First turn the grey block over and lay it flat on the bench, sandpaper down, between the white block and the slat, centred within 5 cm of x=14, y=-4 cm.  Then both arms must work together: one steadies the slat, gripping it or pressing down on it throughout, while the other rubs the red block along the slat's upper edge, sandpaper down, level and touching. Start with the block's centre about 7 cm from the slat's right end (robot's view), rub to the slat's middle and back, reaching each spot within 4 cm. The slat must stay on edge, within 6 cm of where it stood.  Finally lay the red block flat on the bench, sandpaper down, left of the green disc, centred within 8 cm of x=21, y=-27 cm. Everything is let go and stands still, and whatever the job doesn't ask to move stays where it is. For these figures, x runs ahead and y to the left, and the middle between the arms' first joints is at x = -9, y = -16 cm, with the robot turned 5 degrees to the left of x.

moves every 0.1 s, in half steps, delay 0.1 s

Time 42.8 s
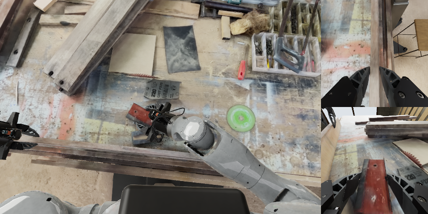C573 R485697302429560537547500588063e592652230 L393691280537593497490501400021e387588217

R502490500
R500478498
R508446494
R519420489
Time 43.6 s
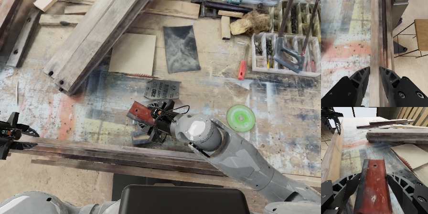C573 R487686301429560537547500588063e596650229 L393691280537593497490501400021e387588217

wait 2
R504498498500500502490e502498496
R512494495498498506490e509496482
R525490489497496510490e516492467
R541488486497496512490e523486451
R555488475497494512490e527478437
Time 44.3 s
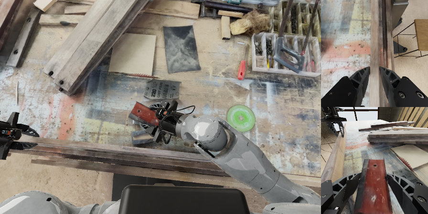C573 R492684298424556534544504590063e599648223 L393691280537593497490501400021e387588217

R568486466501490510490e532468432
R575488452502484506490e536460430
R579490438502478500490e536452432
R582492428504474496490e535446436
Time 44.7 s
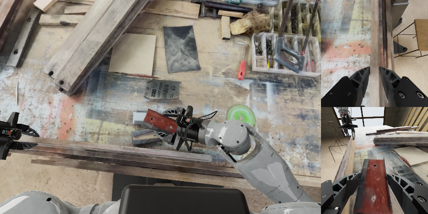C573 R506680289418551525532505595063e605641210 L393691280537593497490501400021e387588217

R580494422504470492490e533442442
R576498418503468488490e531444452
R568500422503468486490e526446461
R558502429501472486490e522452471
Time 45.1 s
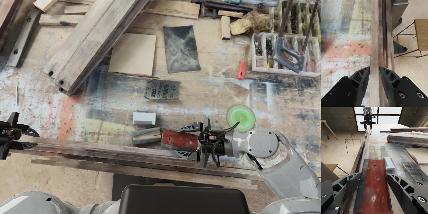C573 R521679272417556507509500600063e611631201 L393691280537593497490501400021e387588217

R545502444501478490490e517462481
R528500465500486494490e511476489
R513502487500494496490e504492496
R502500496
